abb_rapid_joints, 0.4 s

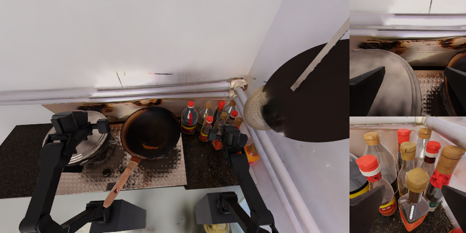R joints 0 56 43 -14 14 6, 332 -355 235, 86 -25 -44, -28 -96 1, 82. L joints -1 68 81 -42 -1 0, 357 307 358, 87 0 -49, 0 -100 0, 86. Camera -60 -62 885, 62 -3 -79, -6 -100 -2
T_ROB_R: MoveAbsJ [-0.2,55.5,42.9,-14.3,14.4,6.3], vmax, fine, tool0;
T_ROB_R: g_MoveTo 81.9;
T_ROB_L: MoveAbsJ [-0.7,68.1,80.6,-41.8,-0.7,-0.2], vmax, fine, tool0;
T_ROB_L: g_MoveTo 86.0;

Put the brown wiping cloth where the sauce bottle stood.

T_ROB_R: MoveAbsJ [-0.7,50.8,34.7,-22.4,9.4,4.6], vmax, fine, tool0;
T_ROB_R: g_MoveTo 81.6;
